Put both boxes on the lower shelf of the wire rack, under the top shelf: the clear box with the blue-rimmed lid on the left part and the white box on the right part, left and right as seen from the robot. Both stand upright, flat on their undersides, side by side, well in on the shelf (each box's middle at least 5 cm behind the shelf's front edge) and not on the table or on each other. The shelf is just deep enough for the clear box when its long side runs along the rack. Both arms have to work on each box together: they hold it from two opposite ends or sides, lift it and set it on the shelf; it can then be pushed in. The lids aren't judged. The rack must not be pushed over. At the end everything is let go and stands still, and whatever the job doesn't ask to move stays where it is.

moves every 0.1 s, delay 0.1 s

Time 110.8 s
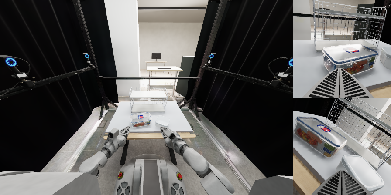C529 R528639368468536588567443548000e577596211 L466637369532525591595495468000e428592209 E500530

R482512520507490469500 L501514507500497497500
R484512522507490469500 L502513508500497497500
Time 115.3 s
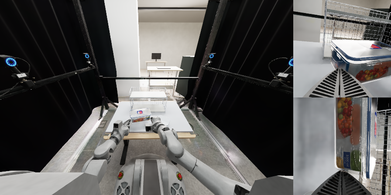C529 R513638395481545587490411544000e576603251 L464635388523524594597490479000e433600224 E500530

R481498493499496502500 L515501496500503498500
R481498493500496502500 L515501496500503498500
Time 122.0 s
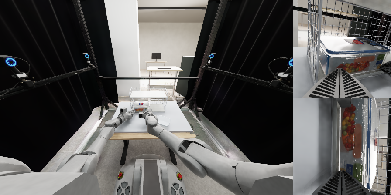C529 R504647438495545589498411545000e541589285 L469645437545523586589488457000e428590285 E500530

R498498503 L501499502
R498499501
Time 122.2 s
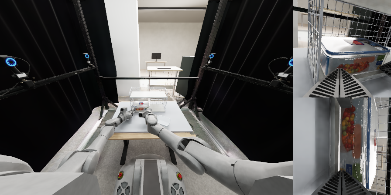C529 R504647438495545589498411545000e540588286 L469645438545523586589488457000e428590286 E500530

hold
hold
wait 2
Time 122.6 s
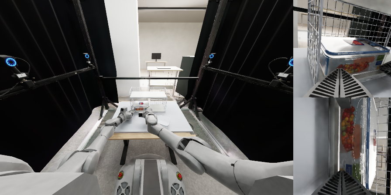C529 R504647439495545589499411545000e540588286 L469645438545523586589488456000e428590286 E500530

hold
hold
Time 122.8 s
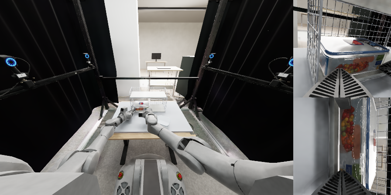C529 R503647439494545589499411545000e540589285 L469645438545523586589488456000e428590286 E500530

hold
R503494488500502503500 L503499496
R507489476500503506500 L507498492500502500500
R515488458500506511500 L513501484499504500500
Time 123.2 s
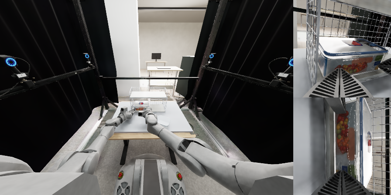C529 R503642435493544590504410544000e543592281 L471644437546523586589488455000e428591285 E500530

R519487447500507515500 L516502478499505500500
R520488440500508518500 L518502474500505500500
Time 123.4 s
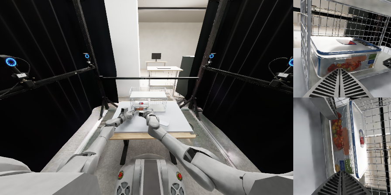C529 R505639429493542590512410543000e546596275 L473644434549523584587488453000e428592283 E500530

R521490438500509519500 L519502472500505500500
R520493437499509521500 L521502470499506500500
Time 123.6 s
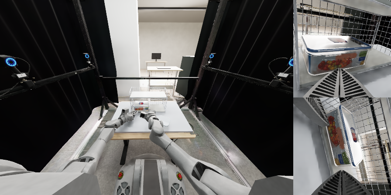C530 R508634418492540591526412540000e550601263 L477644429552523583586489450000e427594279 E500530

R520494438499509523500 L522502469499507500500
R522496438500511525500 L524502466500507500500
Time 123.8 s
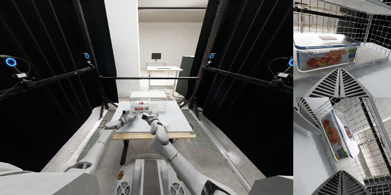C530 R512630405492537593546419536000e551603247 L483644422556523579582489445000e427596274 E500530

R523499437500511526500 L526502464500508499500
R523504438500511529500 L529503460499509499500
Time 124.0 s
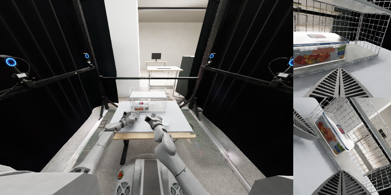C530 R517628394493534594563429531000e550602233 L488644415561523576579489440000e426597269 E500530

R525507440500512531500 L530503458499509500500
R528515446500512532500 L532503456499509500500
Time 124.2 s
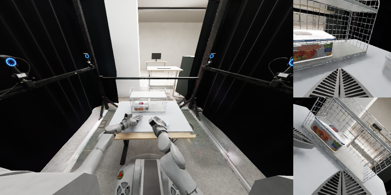C530 R521628386493531595576440525000e549600223 L493644409565523573576488436000e426598266 E500530

R530521452501513533500 L532504456499509500500
R533528462501513532500 L532506456499509500500
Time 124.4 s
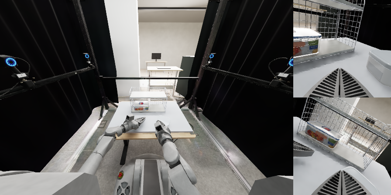C530 R529631375495527596593465515000e547595209 L501644399570523567571488430000e425599261 E500530

R535535468501512532500 L532507456500510500500
R531534479501510526500 L526506463500508500500
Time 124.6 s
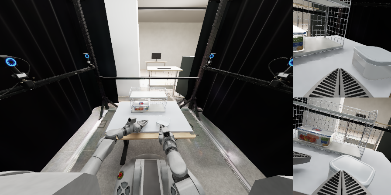C530 R534635370497525597598482508000e546592205 L506645392574523564567488427000e425599258 E500530

R526531486500509521500 L520504471500506501500
R517522492500505514500 L514503480500504501500
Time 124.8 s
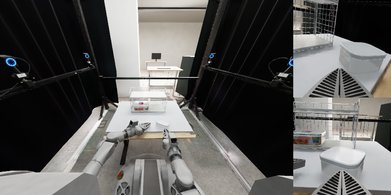C529 R541642367500524597600499500000e545591203 L511646386577523560563488423000e425600256 E500530

R510516495500503509500 L509503486500503500500
R503509497500501504500 L503502493
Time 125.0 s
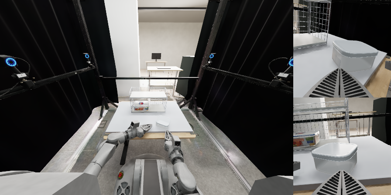C529 R545646365502524597599510496000e544591204 L514646382579523557561488421000e425600254 E500530

R498503498e505501500 L500501497
R497499500e506501499 L499502498
